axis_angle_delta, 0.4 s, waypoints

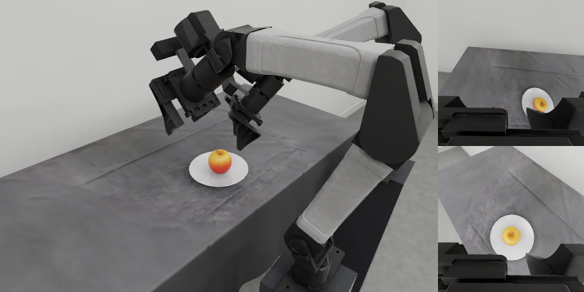R 323 56 115, 45 44 -78, 70 -71 0, 73. L 340 245 235, 75 -2 -67, -2 -100 1, 74. Camera -105 647 557, 55 -64 -54, -76 -65 0

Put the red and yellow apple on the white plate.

right position: 0.3 0.3 0.0; rotation: -0.20 0.61 -0.76 0.5; gripper: 7.4
left position: 0.0 0.0 0.0; rotation: -0.08 0.99 0.12 0.1
